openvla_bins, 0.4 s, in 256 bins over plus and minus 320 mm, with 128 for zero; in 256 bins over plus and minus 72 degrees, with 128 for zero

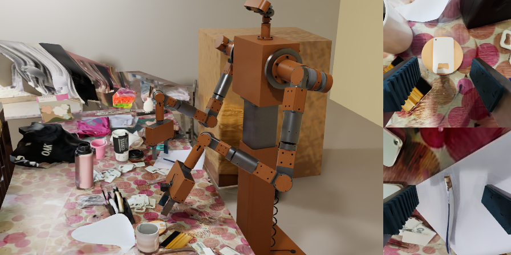R -153 129 2155, -1 94 34, 59 -27 76, 76. L -100 287 1583, -50 84 20, -21 -34 92, 57. Camera 904, 0 -94 -34

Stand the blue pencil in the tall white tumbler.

129 131 129 128 128 128 153 128 128 128 128 128 128 167
